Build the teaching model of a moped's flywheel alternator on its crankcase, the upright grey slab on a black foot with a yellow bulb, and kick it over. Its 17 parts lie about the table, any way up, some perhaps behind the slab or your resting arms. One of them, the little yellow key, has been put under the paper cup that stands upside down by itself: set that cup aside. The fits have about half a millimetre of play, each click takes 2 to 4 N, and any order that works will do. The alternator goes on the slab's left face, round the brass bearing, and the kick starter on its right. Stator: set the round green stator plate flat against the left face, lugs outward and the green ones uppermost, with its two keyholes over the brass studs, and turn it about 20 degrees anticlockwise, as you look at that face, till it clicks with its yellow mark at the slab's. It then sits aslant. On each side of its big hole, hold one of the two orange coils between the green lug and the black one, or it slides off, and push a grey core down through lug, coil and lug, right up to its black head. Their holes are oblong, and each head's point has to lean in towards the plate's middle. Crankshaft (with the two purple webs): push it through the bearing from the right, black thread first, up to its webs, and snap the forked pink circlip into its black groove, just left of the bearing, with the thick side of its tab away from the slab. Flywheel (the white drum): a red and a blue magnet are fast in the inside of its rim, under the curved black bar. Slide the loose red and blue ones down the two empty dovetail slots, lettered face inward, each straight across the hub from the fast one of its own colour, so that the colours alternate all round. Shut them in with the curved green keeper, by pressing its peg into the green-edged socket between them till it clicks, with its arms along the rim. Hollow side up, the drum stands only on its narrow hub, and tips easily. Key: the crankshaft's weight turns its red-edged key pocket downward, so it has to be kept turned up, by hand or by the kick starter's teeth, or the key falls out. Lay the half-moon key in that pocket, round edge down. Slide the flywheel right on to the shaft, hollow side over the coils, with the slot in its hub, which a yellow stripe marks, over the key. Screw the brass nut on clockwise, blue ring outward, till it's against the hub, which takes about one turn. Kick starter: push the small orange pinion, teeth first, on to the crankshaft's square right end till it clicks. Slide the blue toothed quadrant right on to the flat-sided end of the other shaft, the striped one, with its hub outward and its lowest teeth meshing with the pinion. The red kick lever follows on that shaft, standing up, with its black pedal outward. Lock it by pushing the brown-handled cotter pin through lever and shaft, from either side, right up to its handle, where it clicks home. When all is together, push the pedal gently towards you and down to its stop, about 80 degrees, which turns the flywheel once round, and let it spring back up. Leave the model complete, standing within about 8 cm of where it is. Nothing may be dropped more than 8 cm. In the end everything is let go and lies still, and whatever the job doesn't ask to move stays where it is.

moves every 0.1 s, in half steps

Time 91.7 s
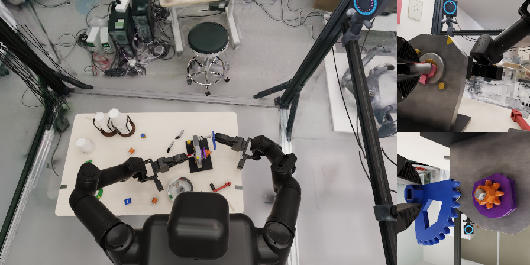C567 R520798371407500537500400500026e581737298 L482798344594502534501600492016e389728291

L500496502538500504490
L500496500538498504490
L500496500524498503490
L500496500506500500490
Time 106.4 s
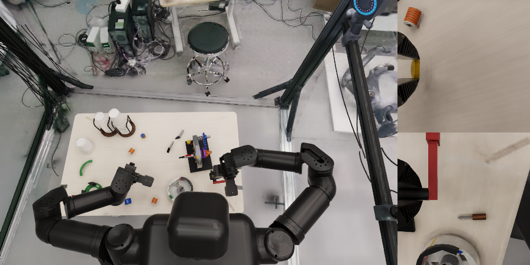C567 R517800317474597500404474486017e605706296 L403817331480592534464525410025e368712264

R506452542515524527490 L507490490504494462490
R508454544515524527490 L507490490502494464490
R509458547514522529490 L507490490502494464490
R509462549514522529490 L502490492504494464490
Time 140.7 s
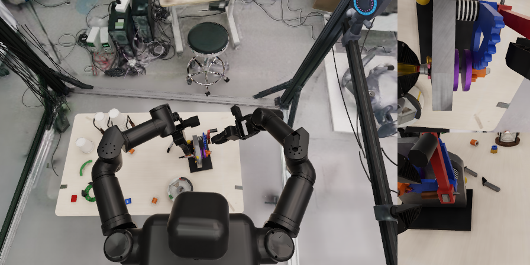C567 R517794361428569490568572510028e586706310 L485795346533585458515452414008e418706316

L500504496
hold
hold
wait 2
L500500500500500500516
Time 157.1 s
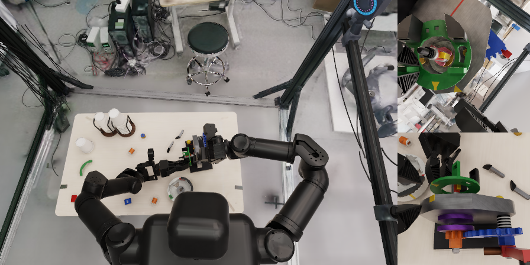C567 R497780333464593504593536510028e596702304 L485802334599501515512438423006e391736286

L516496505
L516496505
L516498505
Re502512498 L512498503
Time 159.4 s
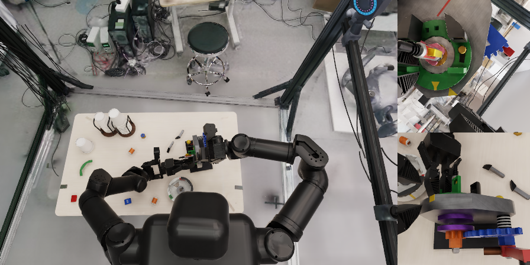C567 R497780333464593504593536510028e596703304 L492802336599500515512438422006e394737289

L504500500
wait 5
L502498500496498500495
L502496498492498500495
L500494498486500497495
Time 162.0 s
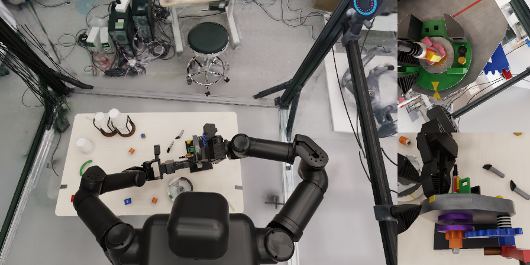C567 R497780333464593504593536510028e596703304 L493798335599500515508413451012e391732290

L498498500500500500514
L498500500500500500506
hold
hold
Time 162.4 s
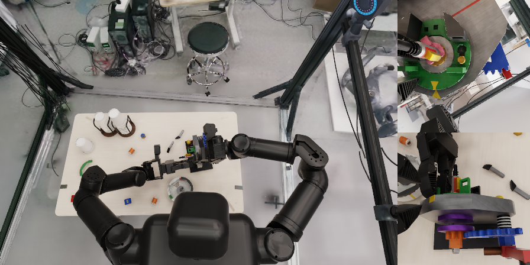C567 R497780333464593504593536510028e596703304 L493798335599500515508413451021e390732290

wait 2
L482500497
L466500494
L449502489
L441500483
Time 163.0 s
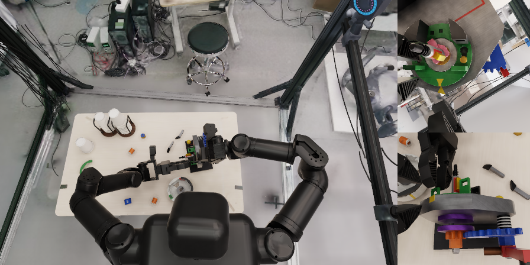C567 R497780333464593504593536510028e596703304 L485798334599500515507413450021e387730287

L433498474
L434496468
L459498480
L465496486500498506500
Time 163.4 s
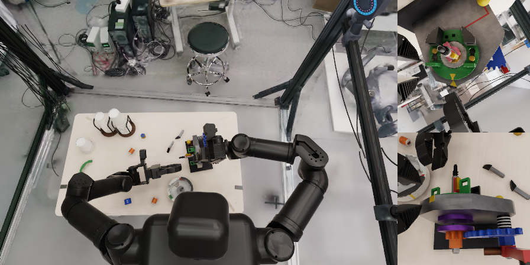C567 R497780333464593504593536510028e596703304 L475797329599501515509413451021e381726282

L457490484500498508500
L452488499501496520514
L465488512502496530514
L476480531504496534511
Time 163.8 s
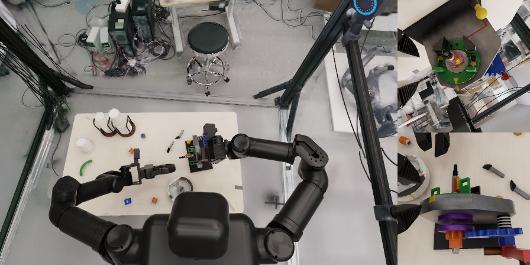C567 R497780333464593504593536510028e596703304 L466796329597518518525417451033e375718277

L482482535502496536500
L488484541504496536500
L490486543504498536500
L493490548502498536500
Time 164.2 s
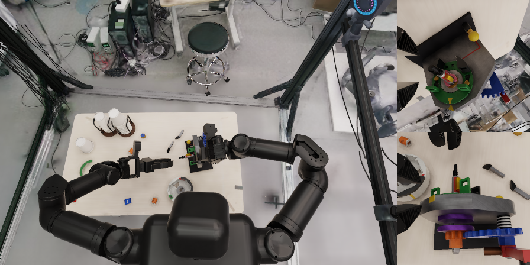C567 R497780333464593504593536510028e596703304 L463796337587544521548427451035e372710275

L495494554504498536500
L501498556504500538500
L503502556502500538500
L507506560502500536500
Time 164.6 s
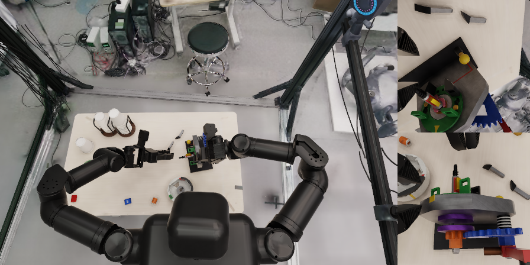C567 R497780333464593504593536510028e596703304 L462797348571567522567444451035e375705283

L506512564502500538500
L510518567500500538500
L514520571500500538500
L514526569500502538500
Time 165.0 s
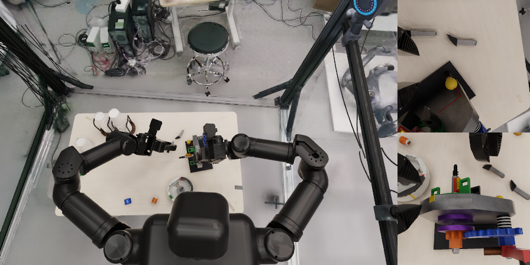C567 R497780333464593504593536510028e596703304 L464802361550584521580465451035e386703297

L516526569500502536500
L509518549499500522500
L510520545499500522500
L507530548499500526500
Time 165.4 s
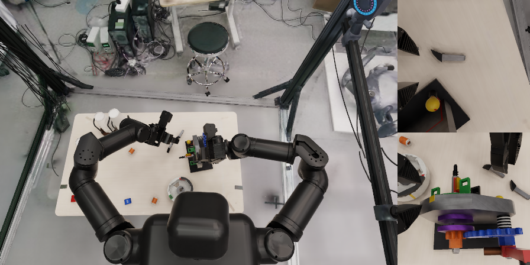C567 R497780333464593504593536510028e596703304 L467807372533592521585481451035e401702309

L519526547499502524500
L506524538497500520500
L504520530497500516500
L507518524499500512500
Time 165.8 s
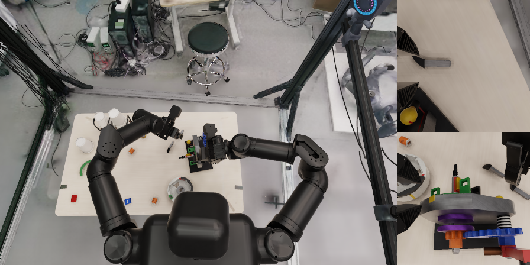C567 R497780333464593504593536510028e596703304 L469811379521596519586491450035e416703316

L505516518499500510500
L501514512497500510500
L501510512500500508500
L503510512500500506500
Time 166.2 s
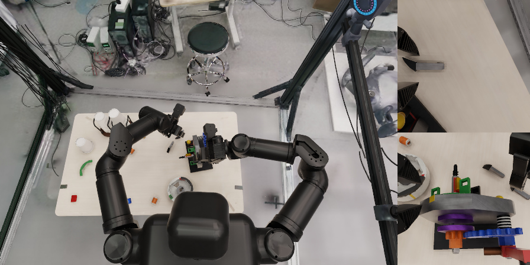C567 R497780333464593504593536510028e596703304 L470813382515597519587496450035e423704318

L501510510500500506500
L503510510500500506500
L500508508
L498506502
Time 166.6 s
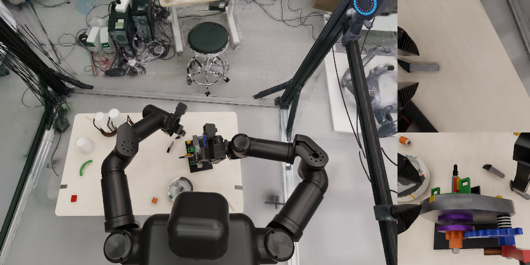C567 R497780333464593504593536510028e596703304 L471814384512597519587499450035e428706319

L496502500
hold
hold
L498508500
L500514500
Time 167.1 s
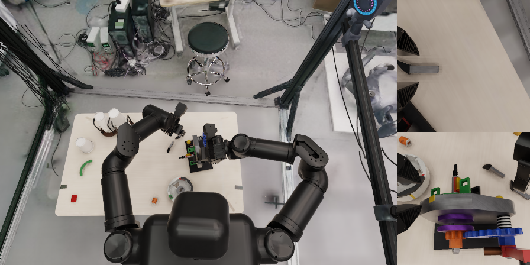C567 R497780333464593504593536510028e596703304 L471815384512597519587499450035e429706319

L502518500
L502518500
L502516502
L502516502498498502500
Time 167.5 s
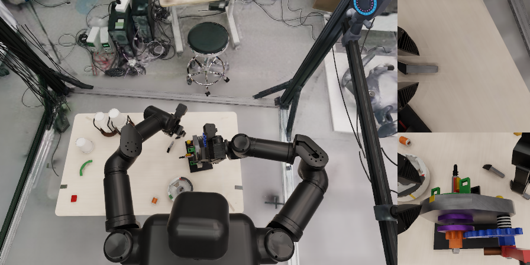C567 R497780333464593504593536510028e596703304 L471818385512598518587499450035e431708319

L502516502
L502516500
L500516500e502520496
L502516502e504522496
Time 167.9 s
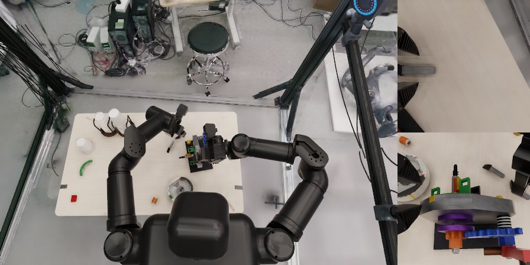C567 R497780333464593504593536510028e596703304 L471820385511598518587500450035e434711318

L506518498
L502512500
L504512500
L502514502
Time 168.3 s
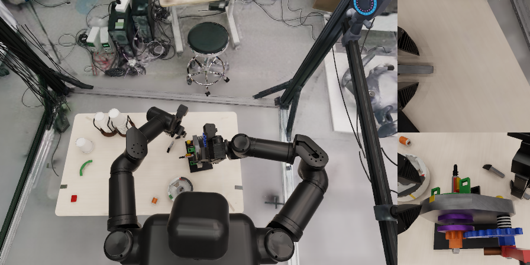C567 R497780333464593504593536510028e596703304 L472823385511598518587499451035e435714318

L502514500
L500512502
L500506502500500500465
L500504500500500500465
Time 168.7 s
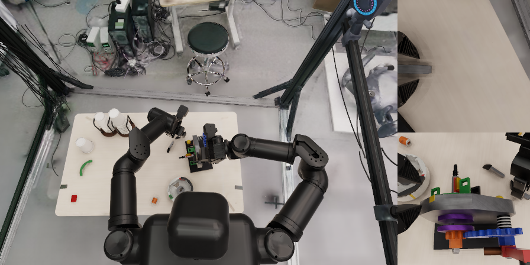C567 R497780333464593504593536510028e596703304 L472825386511598518587499451019e437715318

L500502498500500500474
L500502498500500500490
L500500500500500500490
L500500500500500498490
L500502498
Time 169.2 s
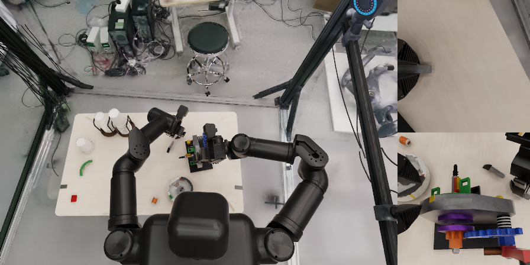C567 R497780333464593504593536510028e596703304 L472825386512598518587499451011e437715318

L500502498
hold
hold
L500486498500496498490
L500470498502492496490
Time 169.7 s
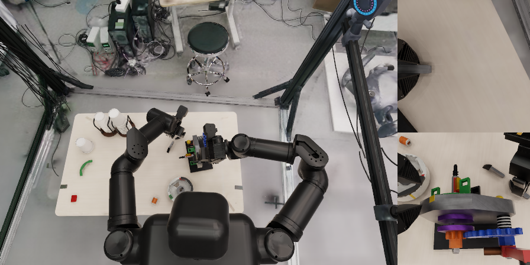C567 R497780333464593504593536510028e596703304 L472823385512598518588498453011e433714317

L498460500505484490490
L500460498507478484490
L494458492507472480490
L493452488507470478490
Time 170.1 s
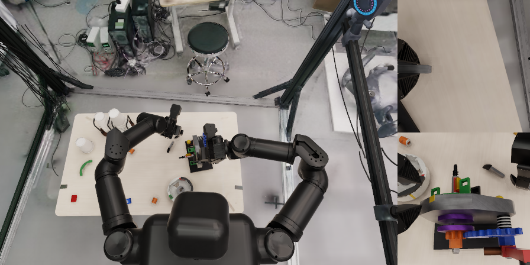C567 R497780333464593504593536510028e597703304 L470815385518595526595491469011e417711315

R498498500500500502500 L489444481507472476490
R498494500502500502500 L487442475507472476490
R494480504512502509509 L483438475505472476490
R488468507521504513509e529508478 L483434473503474474490
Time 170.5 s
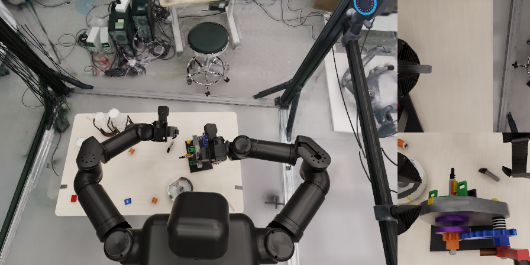C567 R496778334460591510592538511032e598703302 L466803381527590535596476488011e398710306

R492476500514502509507 L491456483503484484490
R482472501517502513500 L487454481503484484490
R471458512527506518500 L483440473503478478490
R461456510529506520500 L469432474503474476490
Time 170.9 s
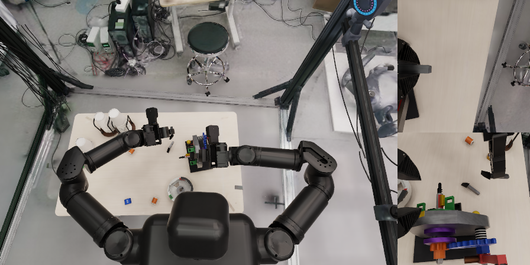C567 R492771337452584527588545515037e602705299 L462792377533585541593463502011e386708296

R455462512529506520500 L478434471503478476490
R470478506519504513500 L487454481503486482490
R464482506519504511500 L483456481501484482490
R451478519527506516500 L481446477501478476490
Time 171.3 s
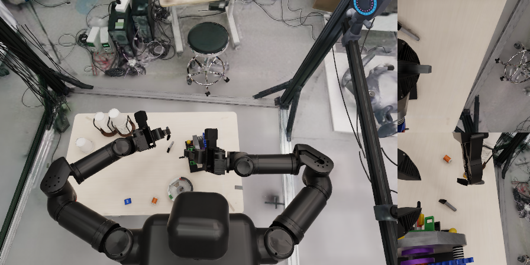C567 R485765341446572544584551521037e601709299 L458782372539579547585450514011e377707286

R464490504515502511500 L483460485501484484490
R464494506515502511500 L487464481499486482490
R449484523527506516500 L483452479499482474490
R439492519531506518500 L473450479502476472490
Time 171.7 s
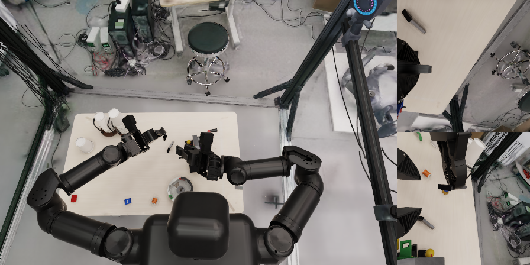C567 R475761345441556558579555528037e595716301 L454773369544572553573437525011e371705275

R443500519529508518500 L481458479500478472490
R468508508515506511500 L491478485499488482490
R472512506514504509500 L490484491499490484490
R469502516521506511500e460534506 L494484492499486478490
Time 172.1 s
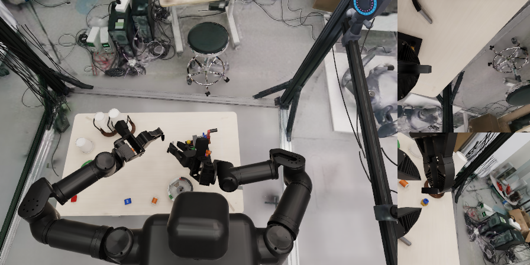C567 R467760348439540568575557533037e588725302 L451767366549565558560427532011e368704268

R469510508518506509500 L490488493499486482490
R478512507518506509500 L494494492499490482490
R479510509518506509500 L496498494499490482490
R482516505514504507500 L494502496497490484490
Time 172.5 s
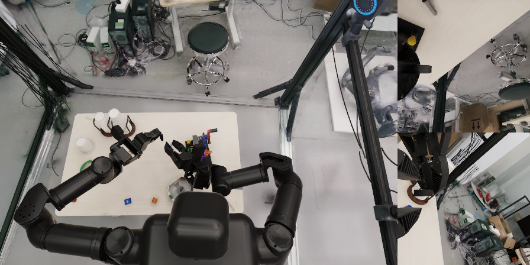C567 R463761350440526575573557538037e580732302 L450766365553559561546420537011e366703264

R486510505512504507500 L498500496497492486490
R490510503516504509500 L496500498498494494490
R490512503518504509500
R490520501516506507500
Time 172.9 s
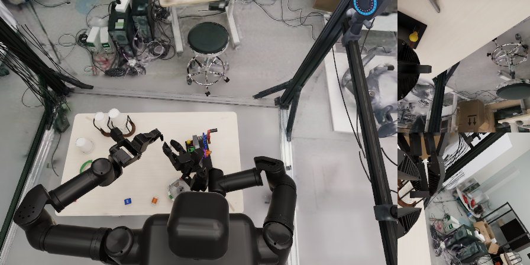C567 R461762352441513580570557543037e576738300 L450766365553557562542418540011e366703262

R492514502514506507500
R496510500506502504500
R498506500
hold
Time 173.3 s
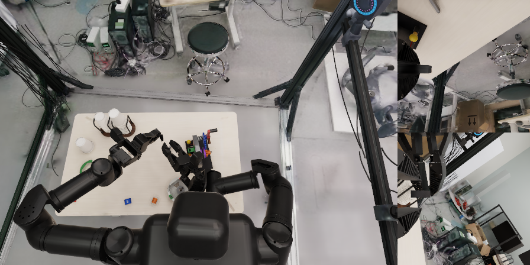C567 R460764352442509581570557544037e573742298 L450766365553557562542418540011e366703262

hold
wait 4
R498500506
R493500510
R491498514
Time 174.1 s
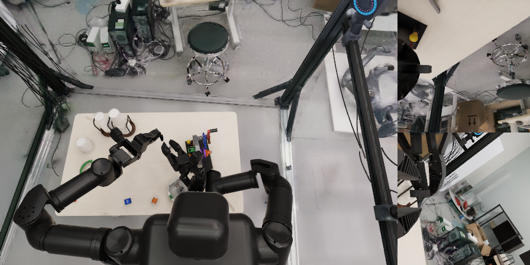C567 R459764353442509581569557544037e572742299 L450766365553557562542418540011e366703262

R491498514
R491498514
R491498514500500498500
R491496512
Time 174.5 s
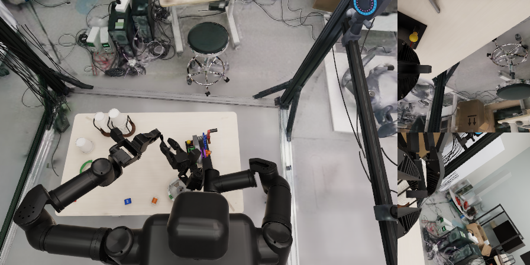C567 R457764355442509581570557544037e570741299 L450766365553557562542418540011e366703262

R493496514
R491498514500500500500
R491498514
R491498514e494508496
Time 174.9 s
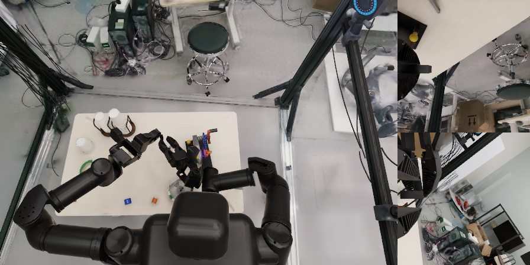C567 R455764357442509581570557544037e569741300 L450766365553557562542418540012e366703262

R495498510e498508494
R495500510
R493500512
R493500510
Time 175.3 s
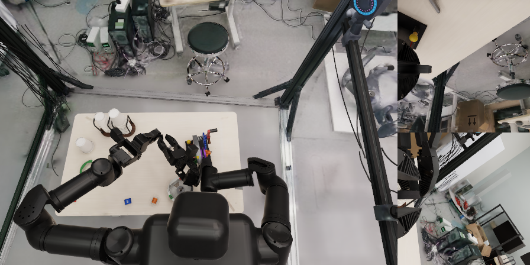C567 R454764359442509581570557544037e568742299 L450766365553557562542418540012e366703262

R496500508
R496500506498500500464
R498500504498500500464
R498496500500500500473
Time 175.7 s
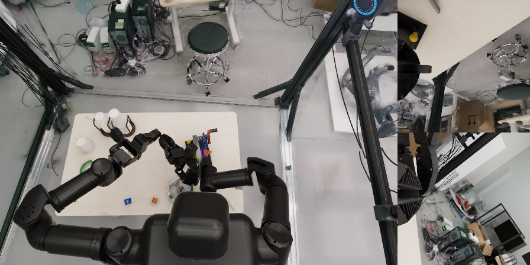C567 R454764360442510581570557543012e567742300 L450766365553557562542418540012e366703262

R500496500502500500490
R500496500502500500490
R500496500500500500490
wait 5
L500500500500500500516
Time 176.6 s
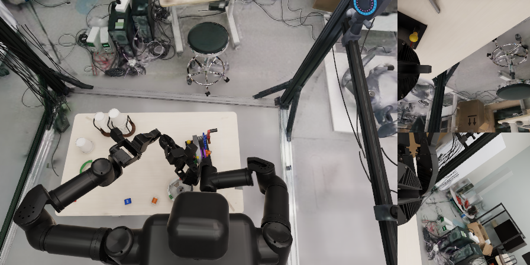C567 R454764360442510581570557543012e567742300 L450766365553557562542418540012e366703262

L500500500500500500516
L500500500500500500514
L500500500500500500506
hold
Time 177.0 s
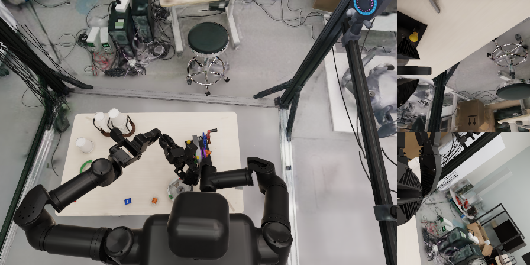C567 R454764360442510581570557543012e568741300 L450766365553557562542418540026e366703262

hold
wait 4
R517492479491502487490 L486492497
R536480458483502475490 L472484494
R522474467489498485490 L478486499
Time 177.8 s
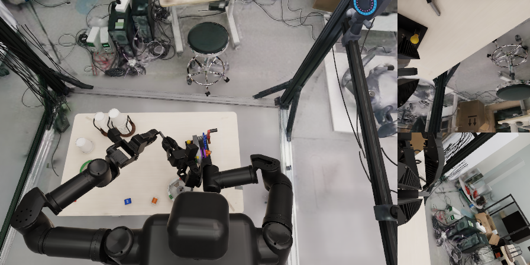C567 R458762356445521581576553538012e572737302 L447765364553558562542418540026e365702260

R524476467489498485490 L478484499502504504500
R542484458481502475490 L472480492501508510500
R528474469489500485490 L472482500502504508500
R528476471489500485490 L484490503501510514523
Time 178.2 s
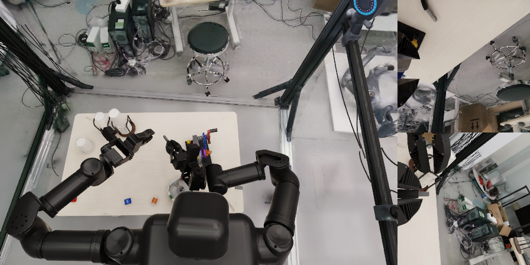C567 R465760349449537578583546532012e578729305 L442763362552561560549421538029e365700257

R546490464481502475490 L486498499501518524523
R552476461479500473490 L482500503504522528517
R552480463479500473490 L480510503504522530506
R550488471481502473490 L474522503502522532500
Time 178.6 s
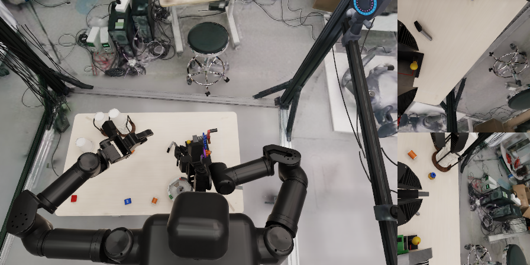C567 R476759342460558571591533524012e583719307 L438765361547571553569433528048e365700259

R547498475481502473490 L472526500502524532500
R543508484479502473490 L466534500502524530500
R539514490479502473490 L462540500502522530500
R532524502479502473490e487444519 L458546500500522532500
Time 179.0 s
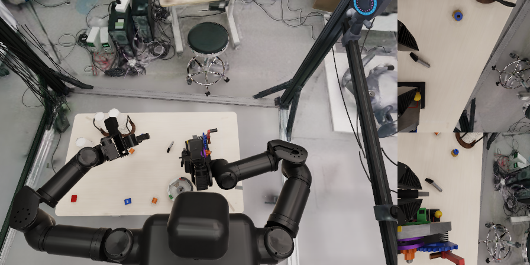C567 R484762338475576560597517519012e584712309 L431773361538580546586451513048e366701263

R526536505480502471490e475440523 L458552498500522532500
R517544517485502473490 L458554498502522530500
R511550519485500477490 L458558494500522530500
R507532512491500487490e475470513 L476536495499514518500
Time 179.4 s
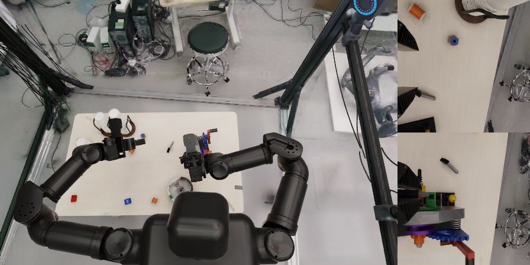C567 R488771340488585551599503517012e579705313 L423784360527587542596471499048e367702267

R501522514496502494490e479466511 L476536497499514518500
R499528516498500494490 L464550498501520526500
R501524512 L476538495499514518500
R502510504 L476538493499514518500
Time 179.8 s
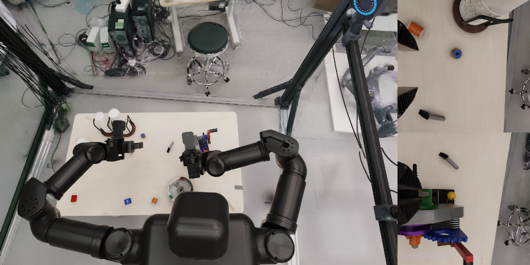C567 R488775343491586550599501516012e576701314 L417791359518590540598485489048e368703270

Re492476504 L466550496501520526500
R500502496e490470505 L464562492500522532500
L466558492500522532500
L482536493499514518500
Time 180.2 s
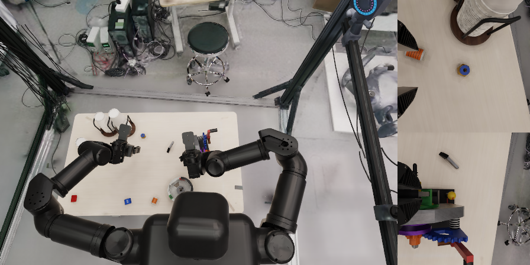C567 R488775343491586550599501516012e575697315 L410802359505592539596505474048e370705274

L484530495499514516500
Re492480504 L478532499501516522500
Re490476503 L486532493499514518500
L490528495499514518500
